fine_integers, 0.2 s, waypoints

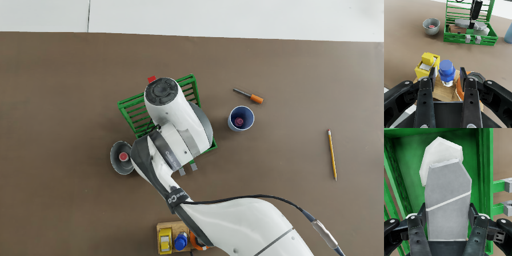R 542 32 56, -16 -6 -99, -95 -25 17, 61. L 191 -2 123, 81 33 -48, 42 -91 8, 41. Camera 449 0 875, 16 -2 -99, 2 -100 2
54161,3176,5580,23680,-18298,-1381,6144,19066,-234,12301,-25047,-6121,-15152,4149

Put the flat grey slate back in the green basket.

53944,2930,5709,23915,-17984,-1891,2077,19069,-226,12290,-25048,-6123,-15144,4205
